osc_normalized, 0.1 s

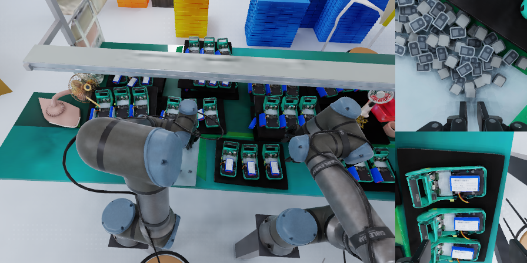R 292 -315 211, 0 26 -97, -100 -2 0, 87. L 397 94 20, 0 0 -100, 57 -82 0, 15. Camera -159 47 1005, 55 1 -83, 5 -100 3

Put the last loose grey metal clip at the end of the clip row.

[0.000, 0.000, 0.000, 0.000, 0.000, 0.000, -1.00, 0.011, 0.010, -0.003, 0.000, 0.000, 0.000, 0.66]
